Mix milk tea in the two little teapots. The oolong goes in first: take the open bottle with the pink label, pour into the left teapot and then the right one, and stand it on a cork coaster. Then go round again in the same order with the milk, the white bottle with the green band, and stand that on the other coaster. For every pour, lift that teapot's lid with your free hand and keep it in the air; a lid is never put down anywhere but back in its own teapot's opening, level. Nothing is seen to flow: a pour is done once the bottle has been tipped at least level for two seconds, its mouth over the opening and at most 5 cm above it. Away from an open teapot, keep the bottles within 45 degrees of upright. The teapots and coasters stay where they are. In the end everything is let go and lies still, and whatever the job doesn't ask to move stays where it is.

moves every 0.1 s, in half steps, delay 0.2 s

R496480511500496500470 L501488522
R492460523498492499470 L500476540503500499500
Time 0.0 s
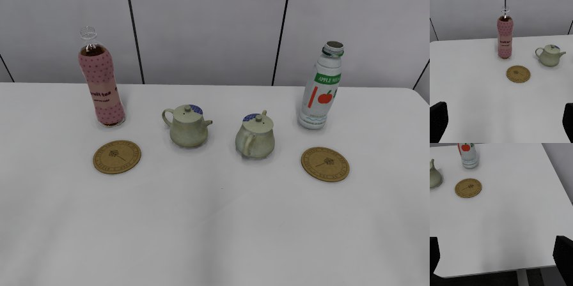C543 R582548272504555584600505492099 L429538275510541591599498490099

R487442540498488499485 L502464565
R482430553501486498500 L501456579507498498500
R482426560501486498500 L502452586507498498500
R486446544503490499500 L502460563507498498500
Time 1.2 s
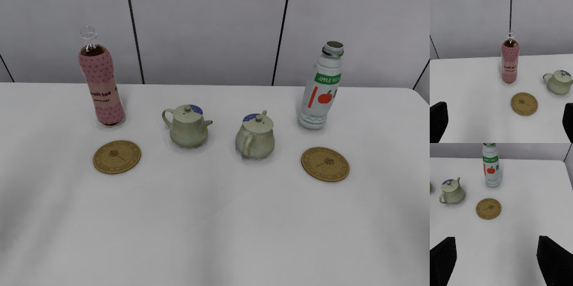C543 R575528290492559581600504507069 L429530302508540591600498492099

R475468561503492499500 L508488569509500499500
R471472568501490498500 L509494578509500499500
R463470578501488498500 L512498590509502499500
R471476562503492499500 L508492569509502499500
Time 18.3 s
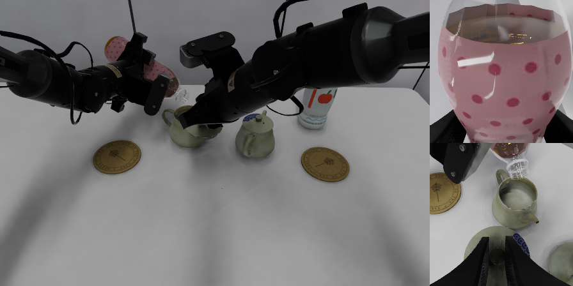C543 R496577352457572554579501561012 L464579396525533591461589479061

hold
hold
hold
hold
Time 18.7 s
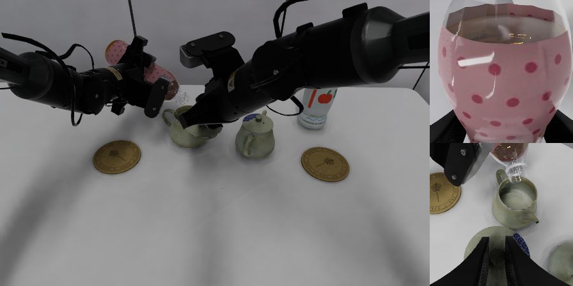C543 R496577352457572554579501561012 L464580396525534591461589477061

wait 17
L499500497498496493490
L497500497497494486490
L496500494493490472490
L495500492491488460490
L493502489489486455490
L494500487490484453490
L494498487490484453490
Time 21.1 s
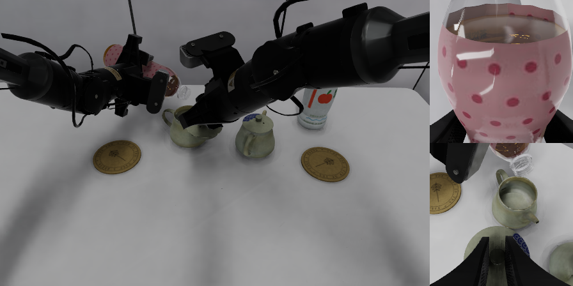C543 R496577352457572554579501561012 L464581395525534591476593472061

L496494488490484452490
L499492487490484452490
L500492487491484450490
L503492486491484450490
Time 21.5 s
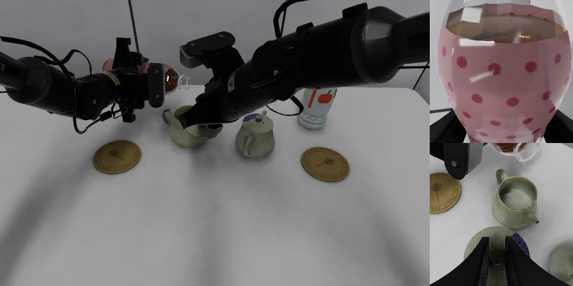C543 R496577352457572554579501561012 L463582394525534591502593464061

L507492486491484450490
L511492483490486452490
L513492483490486452490
L514492484490486452490
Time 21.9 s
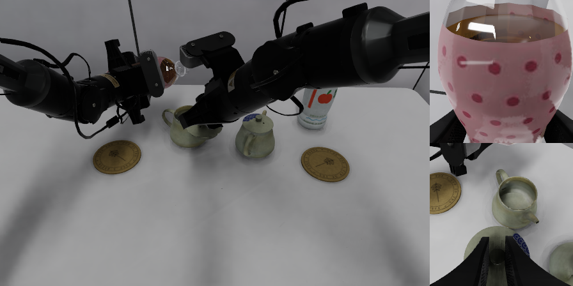C543 R496577352457572554579501561012 L463582392525533591530587461061

L514494484488486451490
R490498522501502503490 L512492485488484451490
R482498542 L509490486490484452490
R476500566503504503490 L501488492493486457490
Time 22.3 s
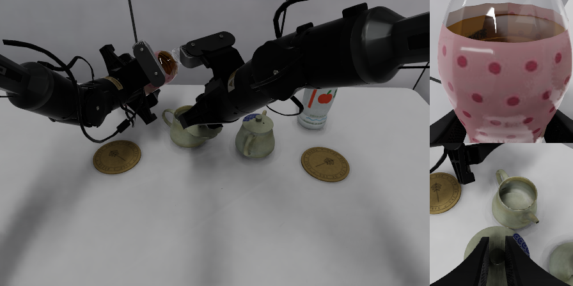C543 R495576352457572554579501561012 L466582391525532591554573459061

R474506576502506501490 L494486493493488461490
R478510583502508501490 L489486496494488466490
R489512558 L489488496496492477490
R494522557 L481488499496490477490
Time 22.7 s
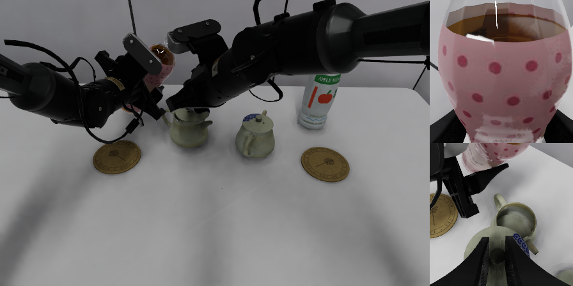C543 R490575362456570556580501561012 L466581390525532592573556461061

R493528559500506500490 L476486502495490475490
R492532563 L473488503493488472490
R499538542 L466484505493486467490
R504540523494504498490 L462484505491486467490
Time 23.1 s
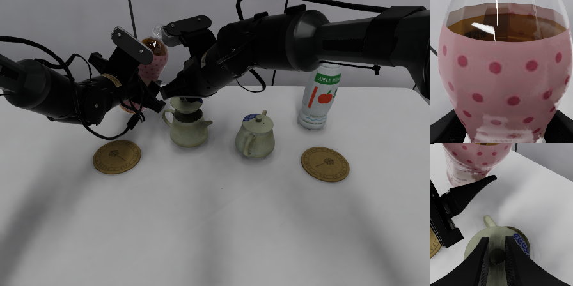C543 R487577371457569558581501559012 L465579390524531592582545464061

R505532508 L467486503493490474490
R505524504 L471486502495492479490
R505516504 L476486502496492482490
R505512504 L485488499496494488490
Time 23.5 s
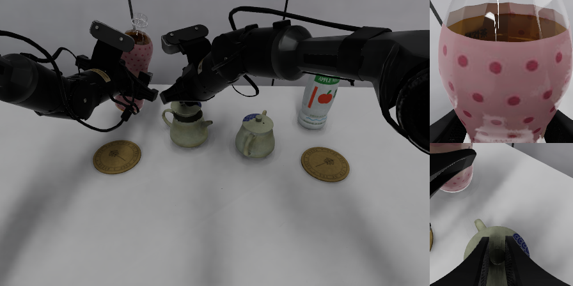C543 R486583376458570558581501558012 L459578392521531593592526470061

R505510504 L494490498498498495490
R505508504 L499492497
R505506504 L498494499
R505506504 L498492499
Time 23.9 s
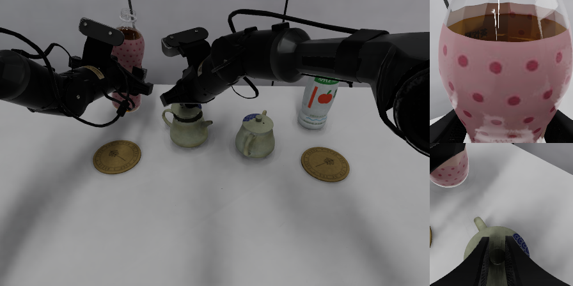C543 R486584376459571557581501558012 L456577392520531593594520473061

R505506504 L498492499
R503506503 L498492499
R503508503 L498494499
R502512501
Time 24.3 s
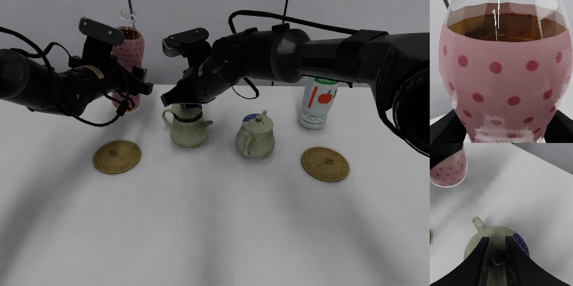C543 R486584376459571557582501558012 L456576392520531593594519473061

R500516500498500499490
R498518499
R498516499
R498514499498500499490
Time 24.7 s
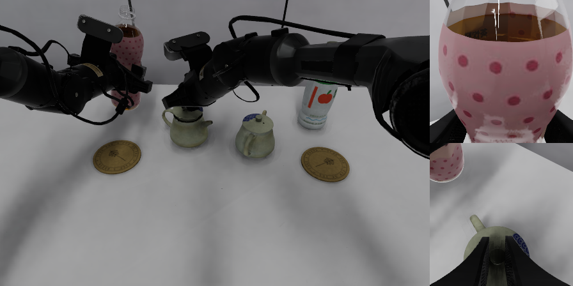C543 R487587376459571557582501557012 L456575392520531593594520473061

R498506499
hold
hold
hold
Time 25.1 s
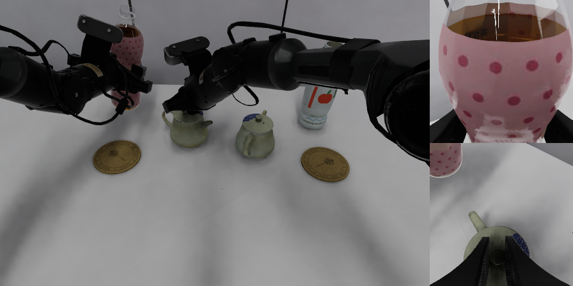C543 R487588376459571557582501557012 L456575392520531593594520473061

R498502499498500499540
R500502500498500499540
R500502500498500499540
R501500498498500499527
R501500498500500500513
hold
